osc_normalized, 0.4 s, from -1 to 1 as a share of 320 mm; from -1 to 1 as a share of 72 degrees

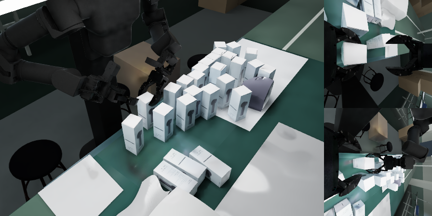R 141 -73 229, 9 78 -62, 99 -12 -1, 88. L 155 7 158, -7 -70 -71, -100 10 0, 68. Camera 893 -746 1022, -49 58 -65, 77 64 -1

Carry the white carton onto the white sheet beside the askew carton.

[-0.002, 0.000, -0.002, 0.000, 0.000, 0.000, -0.68, 0.000, 0.000, 0.000, 0.000, 0.000, 0.000, -0.23]
